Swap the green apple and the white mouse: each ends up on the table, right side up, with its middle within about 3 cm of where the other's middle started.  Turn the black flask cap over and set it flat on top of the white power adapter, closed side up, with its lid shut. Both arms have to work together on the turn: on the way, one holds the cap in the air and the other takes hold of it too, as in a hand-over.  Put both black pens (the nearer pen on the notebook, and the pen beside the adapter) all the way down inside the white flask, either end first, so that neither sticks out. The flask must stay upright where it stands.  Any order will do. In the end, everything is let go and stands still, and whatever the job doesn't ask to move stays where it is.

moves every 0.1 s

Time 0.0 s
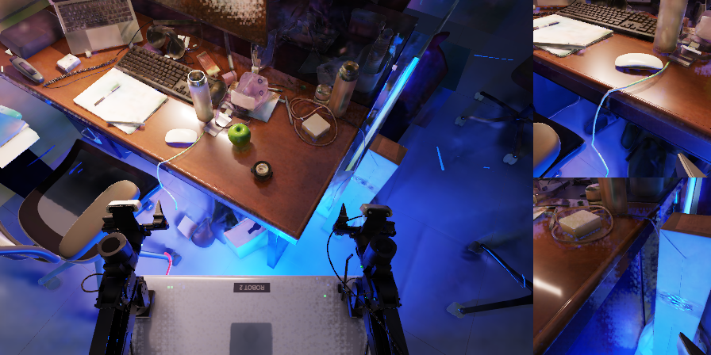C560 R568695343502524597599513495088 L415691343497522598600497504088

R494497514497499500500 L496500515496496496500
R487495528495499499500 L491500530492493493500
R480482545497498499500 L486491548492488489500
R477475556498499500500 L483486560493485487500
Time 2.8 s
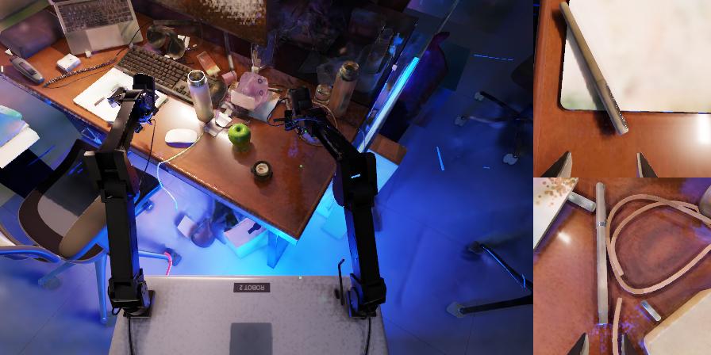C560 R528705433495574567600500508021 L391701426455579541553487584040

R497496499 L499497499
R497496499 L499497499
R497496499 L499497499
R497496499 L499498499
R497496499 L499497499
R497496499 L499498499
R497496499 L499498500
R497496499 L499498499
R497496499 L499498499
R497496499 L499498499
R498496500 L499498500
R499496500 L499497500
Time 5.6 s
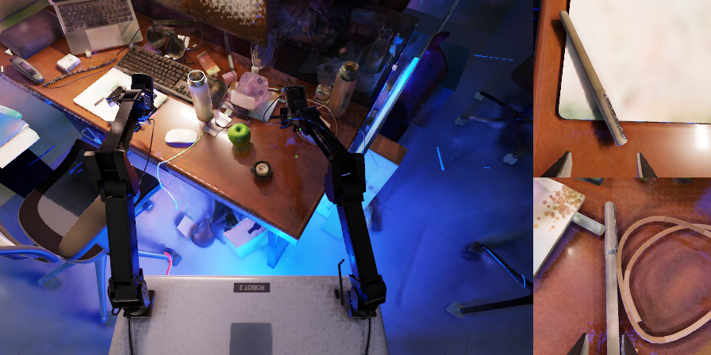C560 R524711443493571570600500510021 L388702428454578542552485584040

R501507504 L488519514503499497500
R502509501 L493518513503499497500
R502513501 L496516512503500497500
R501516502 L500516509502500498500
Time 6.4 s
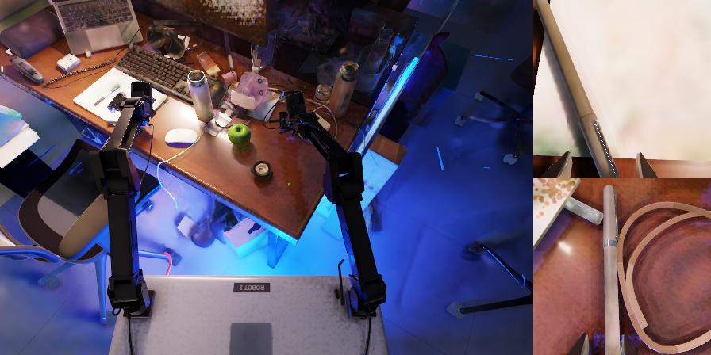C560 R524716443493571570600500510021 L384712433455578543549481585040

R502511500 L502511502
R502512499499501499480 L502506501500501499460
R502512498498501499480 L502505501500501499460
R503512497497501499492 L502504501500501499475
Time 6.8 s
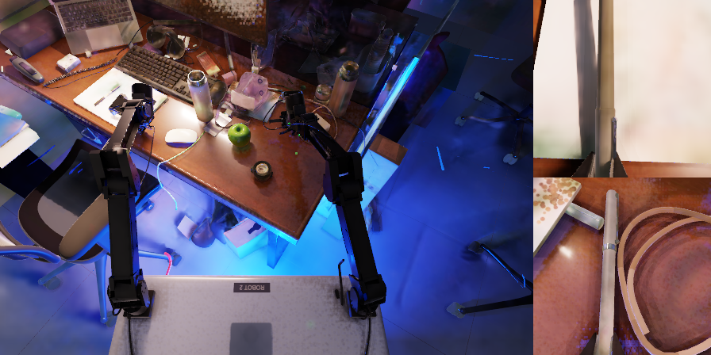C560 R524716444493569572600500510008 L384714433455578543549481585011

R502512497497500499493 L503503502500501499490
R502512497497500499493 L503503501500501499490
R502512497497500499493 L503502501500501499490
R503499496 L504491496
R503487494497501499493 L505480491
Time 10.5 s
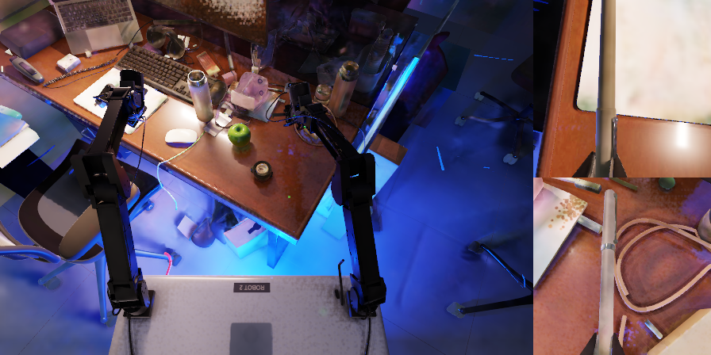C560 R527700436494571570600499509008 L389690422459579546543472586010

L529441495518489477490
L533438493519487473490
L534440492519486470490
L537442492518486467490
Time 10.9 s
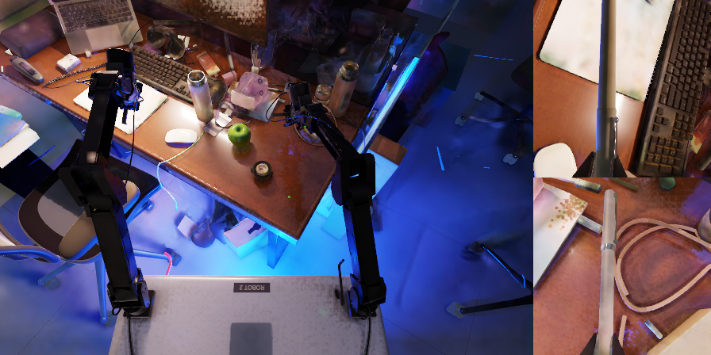C560 R527700436494571570600499509008 L400666420475576560513441580010

L537442493518486465490
L540444494517486461490
L542445494517486458490
L545452498515488454490
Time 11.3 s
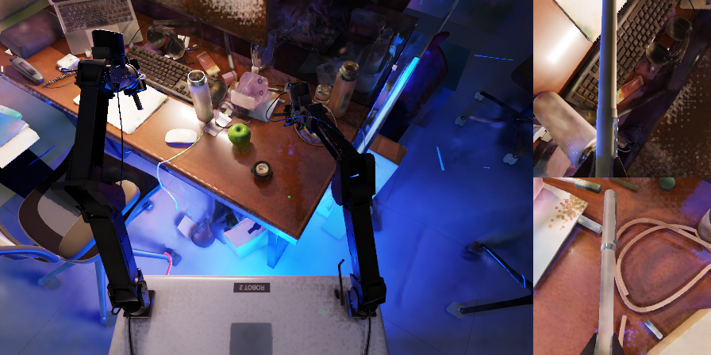C560 R527700436494571570600499509008 L414645418496567574468429563010

L546457504514489452490
L547465514512491451490
L548471519510493450490
L547480525508496452490
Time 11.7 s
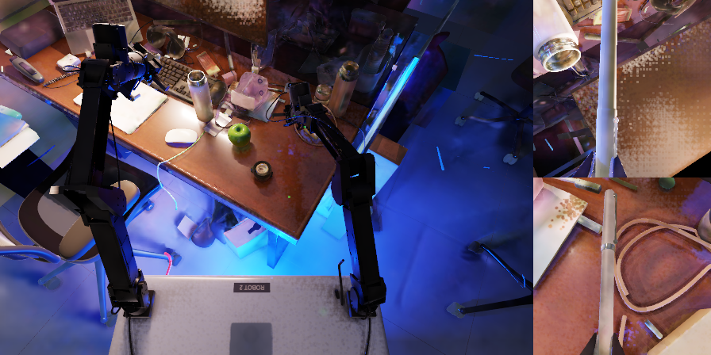C560 R527700436494571570600499509008 L429634423520551584424454546010

L545484528506498454490
L537488526505500463490
L529495521503501471490
L517497512502502483490
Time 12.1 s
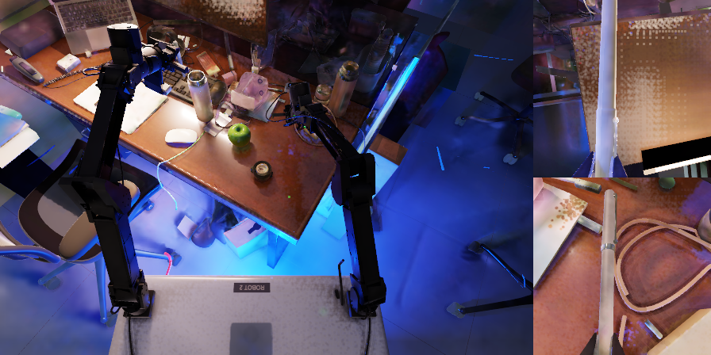C560 R527700436494571570600499509008 L441631431535535587410486542010

L509496506502502492490
L505498502501502497490
L505500501
L504500501
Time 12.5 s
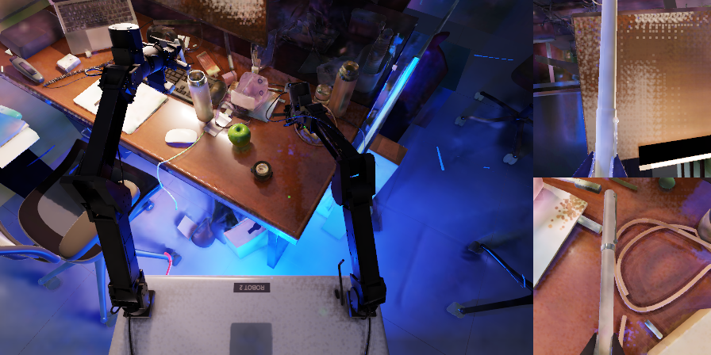C560 R527700436494571570600499509008 L441631432536533587410489541010

L504500501
L504500501
L504500501
L504500501
L504500501
L503501501
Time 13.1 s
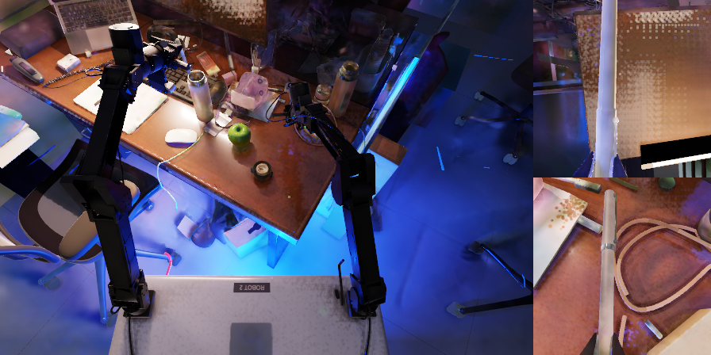C560 R527700436494571570600499509008 L442631432537532587410489542010

hold
hold
hold
L503504509501501497490
L504509517502501494490
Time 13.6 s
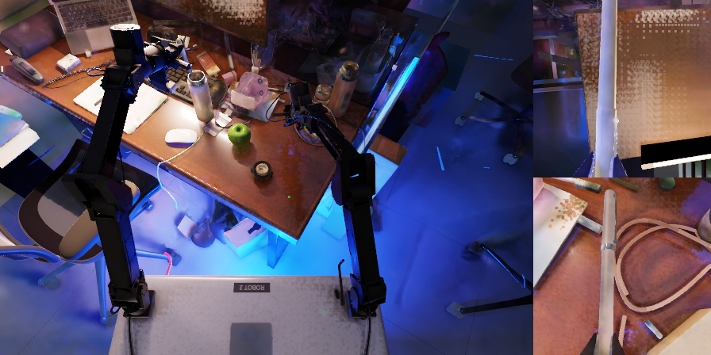C560 R527700436494571570600499509008 L443632434539531587410491543010

L503520519499500496490
L503526516496499498490
L502531513494499500490
L502532511493499501490
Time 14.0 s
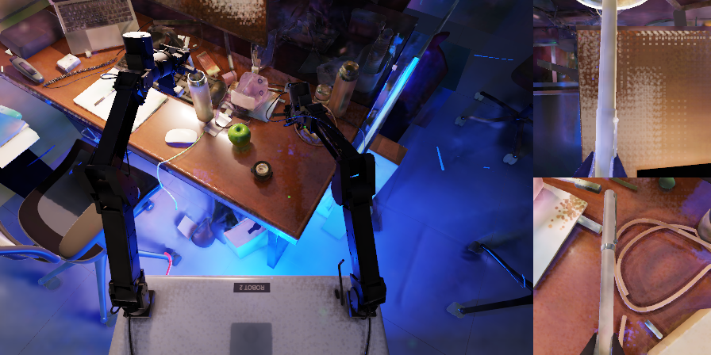C560 R527700436494571570600499509008 L444642440540534585410496543010

L501533510493499501490
L500535509492499502490
L500535507493499502490
L500534505493499502490
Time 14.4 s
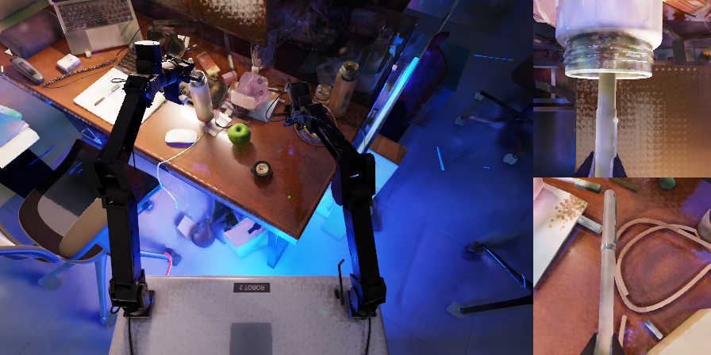C560 R527700436494571570600499509008 L444655443539542582410499543010

L500528504495500501490
L500526504495500501490
L500515503
L500505501
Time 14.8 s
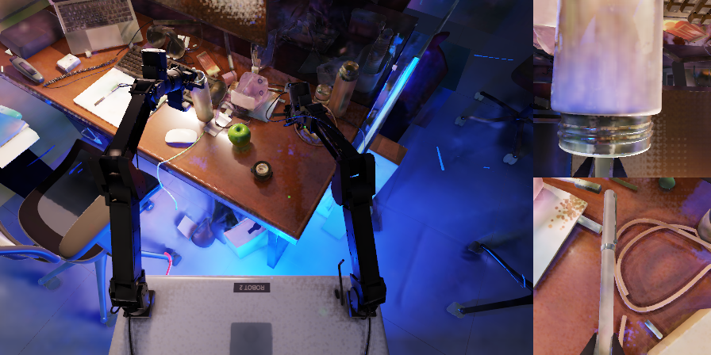C560 R527700436494571570600499509008 L445665445538548579410501543010

L499498499500500501518
L500497499501500501518
L500498499500500501514
L500498499
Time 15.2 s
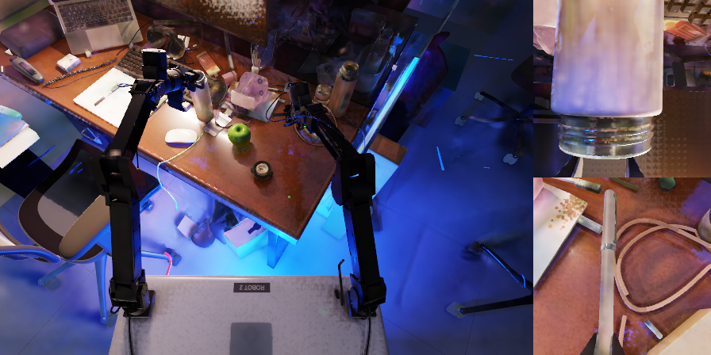C560 R527700436494571570600499509008 L445665445538548579410501543027

L499497499
hold
hold
hold
hold
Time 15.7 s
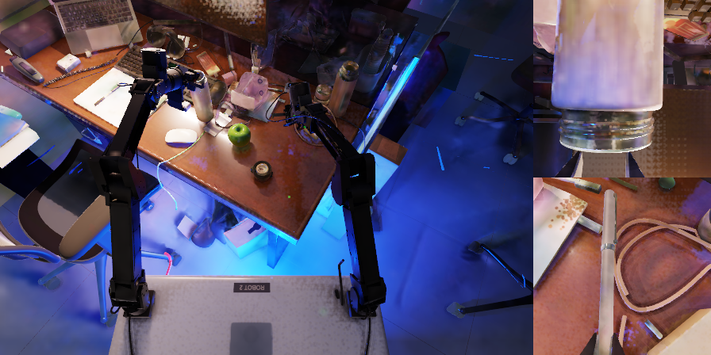C560 R527700436494571570600499509008 L445665445538548579410501543027

hold
hold
R493488492506493498493 L496487491
R486476485513487496493 L493475483501500501500
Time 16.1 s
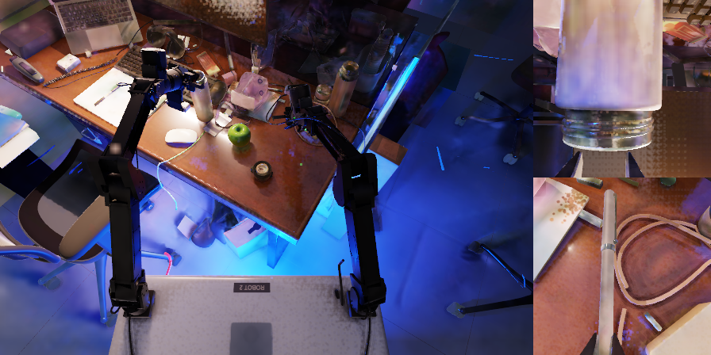C560 R526700433493570571599497513008 L444664443538549579410500543027

R474456478523478493493 L498464472510507511500
R466445475529473491493 L503462467518514522500
R463442471533471489493 L511469468524519530500
R463444469535472488493 L516475471527522534500
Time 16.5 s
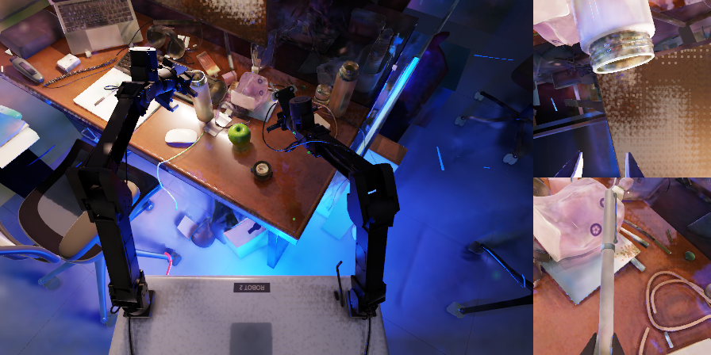C560 R515682422474545585589478539008 L446652431539543581423467555027

R463445466538474487493 L519479472529522536500
R462445465540475487493 L518480473530521536500
R463448465541478487493 L518479472531519536508
R465451465541480487493 L518480472531518536508
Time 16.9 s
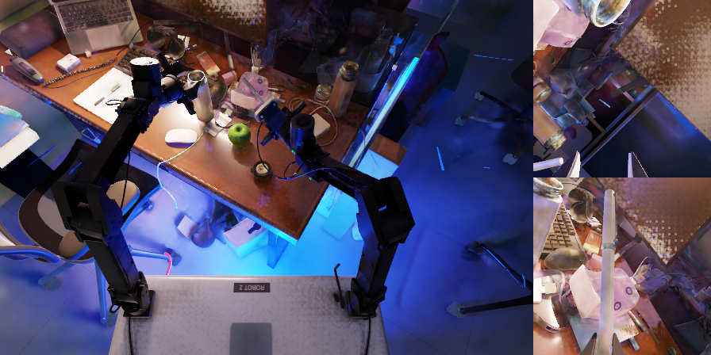C560 R501664409451509587570444545008 L453646420544534583463423551032

R472462471533485490493 L517482472532517536508
R479471477526489492493 L516484472533516536500
R489484488515495496493 L516485472533515537500
R495493495507498498493 L517485472534515537500
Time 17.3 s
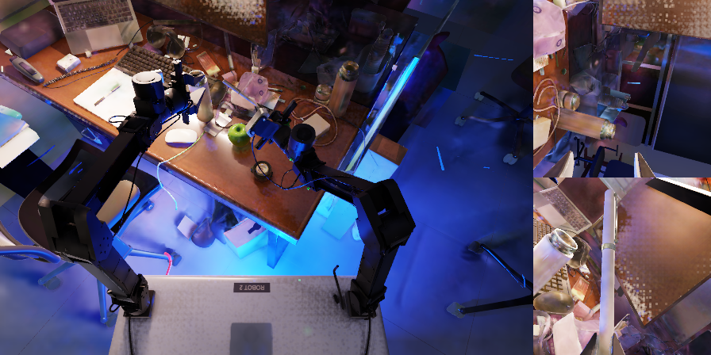C560 R495655402441491580560428535008 L459642410549525584505403525037

R499498499 L516486474533513534500
L515489475532512532500
L512491480525509525500
L509491485520507519500
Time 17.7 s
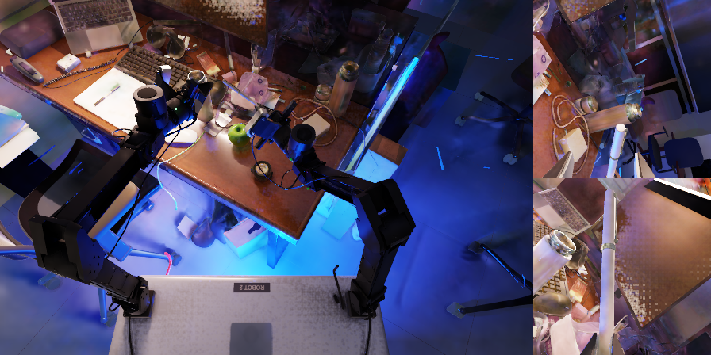C560 R494654401441490580559427534008 L465638400555515582546412485037

L505494492512504511500
L502497496506502505500
L501499499
L501498499
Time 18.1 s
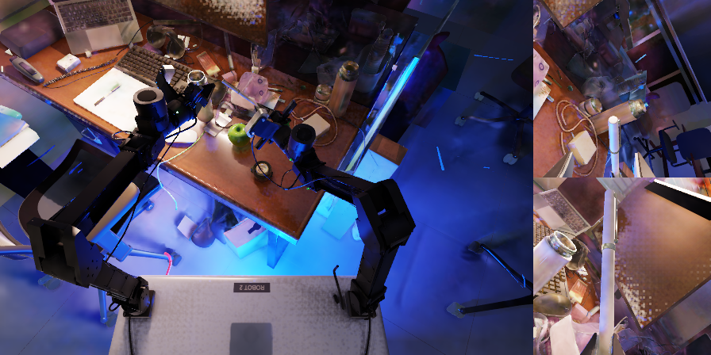C560 R494654401441489580559427534008 L465638399556513582551417479037

L501498499
L501498499
L501498499
L501498499
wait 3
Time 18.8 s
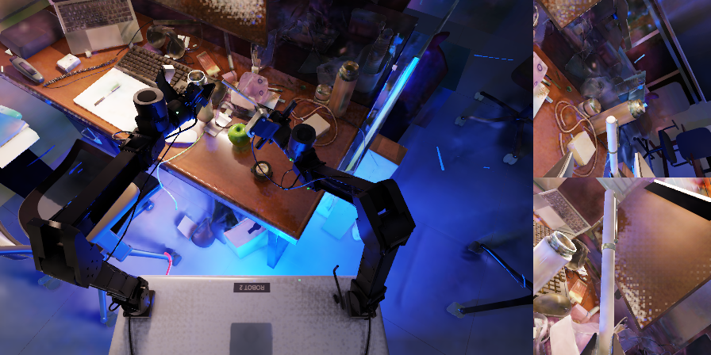C560 R494654401441489580559427534008 L466637399556512582551417478037

hold
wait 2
L506502507501501500500
L512503514503502499500
L516505518504503499495
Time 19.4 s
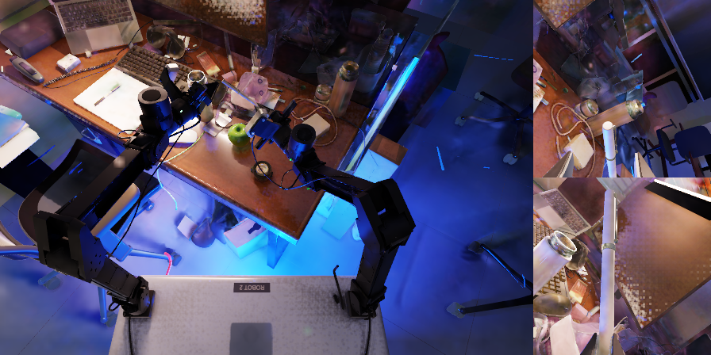C560 R494654401441489580559427534008 L469639402558511581550417475037

L516504519504503499495
L515501517505502499494
L514501516504502499500
L508500510503501499500
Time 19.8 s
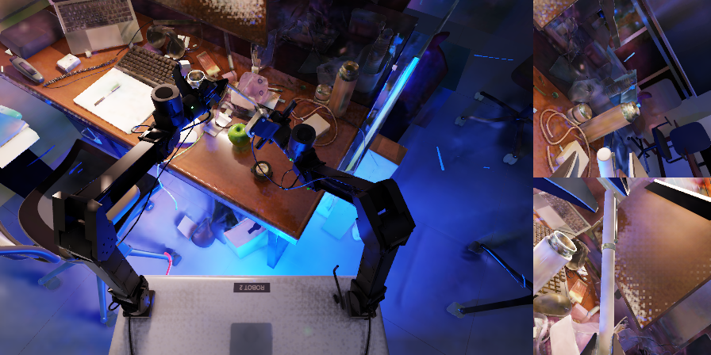C560 R494654401441489580559427534008 L474640408560506580549418470031

L503499505
L501498502501500499469
L500500502500500500469
L500501502499500500483
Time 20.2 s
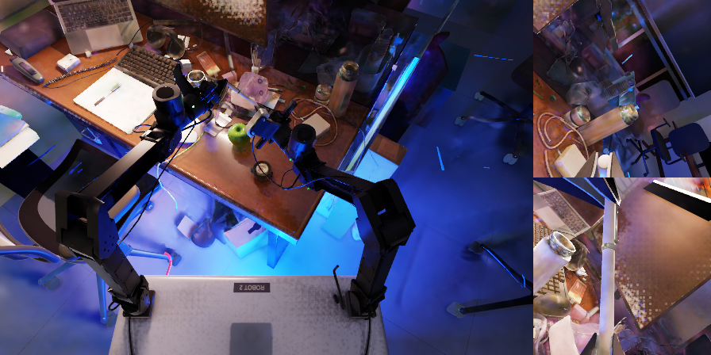C560 R494654401441489580559427534008 L474640408560505580548418469008

L501501501499500500493
L501501501500500500493
L501501501500500500493
R500502500499500500528
R500501500499500500528
R500501500499500500520
